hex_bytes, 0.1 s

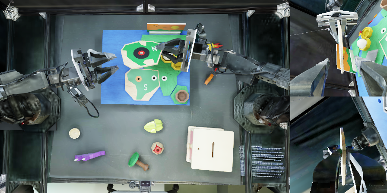R 32 635 191, -96 14 23, 1 87 -50, 5. L -109 604 137, 97 12 22, 0 87 -49, 40. Camera 861, -2 100 5, 100 2 0

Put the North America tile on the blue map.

800800800800800800FFF7FC80F84480A80A7EF515
